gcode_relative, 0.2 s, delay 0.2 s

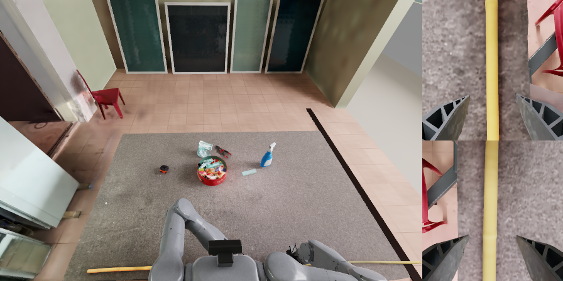R 125 -410 30, 1 21 -98, 100 0 1, 51. L 128 -90 27, -1 -21 -98, -100 2 0, 51. Camera -112 58 1326, 69 -3 -72, -3 -100 1

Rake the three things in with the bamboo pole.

T1 G91 G1 X-0.3 Y-0.4 Z-3.5 A0.0 B0.0 C0.0 S50.4
T2 G91 G1 X-0.1 Y-0.3 Z-2.9 A0.0 B0.0 C0.0 S49.6
